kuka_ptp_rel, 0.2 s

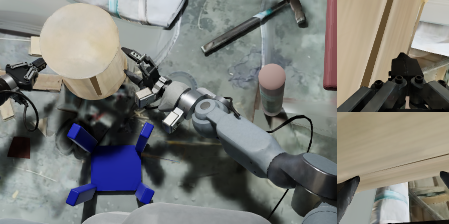R joints -34 81 -50 46 -43 14 27, 482 192 134, 52 84 -18, 32 1 95, 101. L joints 61 -38 0 -54 122 14 -46, 464 387 140, 70 -58 -43, 51 82 -28, 0. Camera 106 31 1441, 18 2 -98, 10 -99 0

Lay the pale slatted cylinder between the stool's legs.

R: PTP_REL {A1 0.02, A2 -3.64, A3 1.02, A4 8.22, A5 2.73, A6 -1.30, A7 -5.99}
R: GRIP(99.5)
L: PTP_REL {A1 3.63, A2 4.64, A3 -1.21, A4 -7.88, A5 -2.40, A6 -4.47, A7 3.53}
